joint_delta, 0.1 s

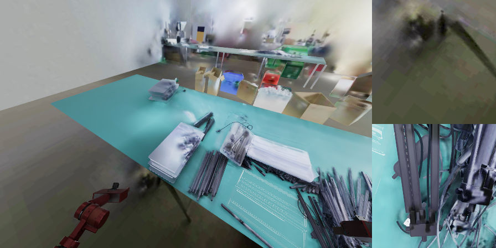R joints 104 -48 -54 -105 43 111 -3, 330 -623 136, 19 -5 -98, -24 -97 0, 74. L joints 62 90 -74 -78 8 52 -20, 550 395 -26, 61 -1 -79, 1 -100 2, 74. Base. Head 0 40. Camera 222 -1 767, 77 1 -64, 1 -100 0

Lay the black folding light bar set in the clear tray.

B510500507
